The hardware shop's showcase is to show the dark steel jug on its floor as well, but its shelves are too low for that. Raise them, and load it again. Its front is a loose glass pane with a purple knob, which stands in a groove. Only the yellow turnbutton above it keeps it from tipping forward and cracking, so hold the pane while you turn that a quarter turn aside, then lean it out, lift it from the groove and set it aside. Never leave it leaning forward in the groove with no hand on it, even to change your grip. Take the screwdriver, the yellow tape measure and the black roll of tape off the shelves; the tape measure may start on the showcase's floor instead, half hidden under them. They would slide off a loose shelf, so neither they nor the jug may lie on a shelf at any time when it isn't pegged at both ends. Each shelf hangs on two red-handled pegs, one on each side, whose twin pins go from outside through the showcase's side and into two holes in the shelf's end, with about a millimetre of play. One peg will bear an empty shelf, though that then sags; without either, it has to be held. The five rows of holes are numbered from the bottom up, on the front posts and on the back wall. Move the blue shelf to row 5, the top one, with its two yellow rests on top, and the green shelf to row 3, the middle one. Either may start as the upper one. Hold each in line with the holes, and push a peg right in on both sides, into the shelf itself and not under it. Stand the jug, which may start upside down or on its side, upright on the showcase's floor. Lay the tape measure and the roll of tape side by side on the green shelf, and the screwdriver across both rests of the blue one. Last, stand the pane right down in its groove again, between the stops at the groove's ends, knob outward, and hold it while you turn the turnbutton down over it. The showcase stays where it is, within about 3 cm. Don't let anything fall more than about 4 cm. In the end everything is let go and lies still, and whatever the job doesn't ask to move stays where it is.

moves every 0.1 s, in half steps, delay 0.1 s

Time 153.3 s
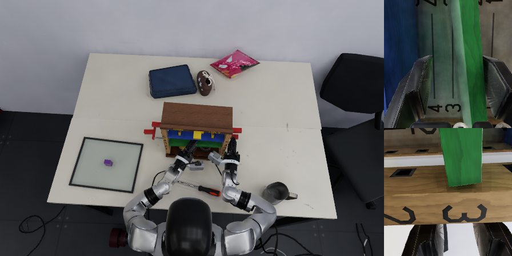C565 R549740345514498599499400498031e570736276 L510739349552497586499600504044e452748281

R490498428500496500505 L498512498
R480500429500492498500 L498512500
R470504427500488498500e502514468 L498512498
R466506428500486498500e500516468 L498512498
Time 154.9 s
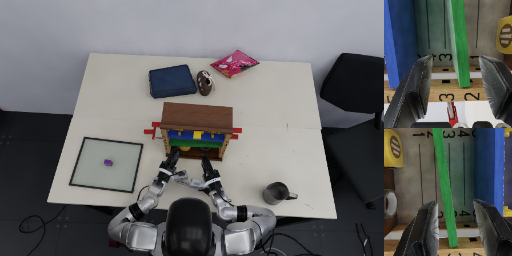C565 R517740331465495593500400494036e569739273 L490741339539500592498600501045e439747266

R489514527494494500500 L440490509502480500500
R500512508 L445492515502482498500
R502508502 L429498528500478500500
R502506502 L424500536500476500500
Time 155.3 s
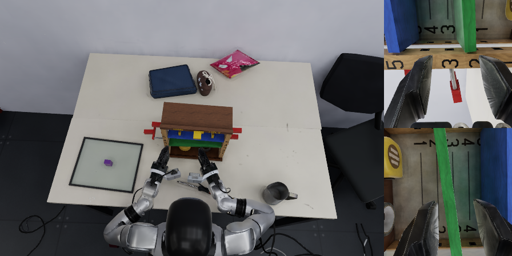C565 R515741336460496592500400496036e568738276 L480740340529499596498600502045e437745263

R502506502 L428500538500476500500
R504506502 L438498533500478500500
R504504500 L447498529500482500500
R502504500 L455498522500486500500
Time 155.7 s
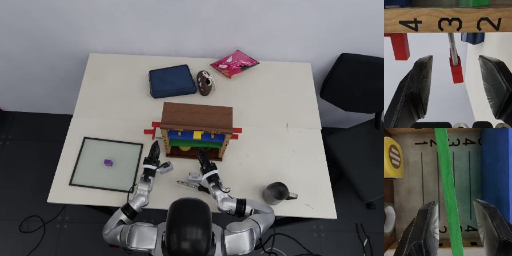C565 R515741336460497592500400496036e568738276 L470740345517499598498600501045e436744263

L461498518500488500500
L467498516500490502500
L473498513502490502500
L475498511502492502500
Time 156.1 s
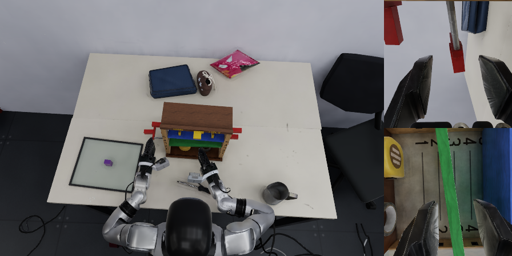C565 R515741336460497592500400497036e568738276 L464740348511500599498600501045e435744264

L477496511502492500500
L477496511500492500500
L476496509500494500500
L482498505
